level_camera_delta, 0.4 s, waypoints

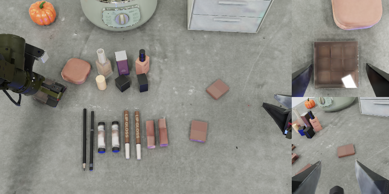R 293 586 305, -66 38 65, 75 29 59, 47. L -272 679 387, 16 94 31, 90 -2 -43, 77. Camera 703, 0 88 48, 100 0 0

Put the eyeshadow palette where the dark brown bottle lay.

R500500500500500500501 L478453475502500500501
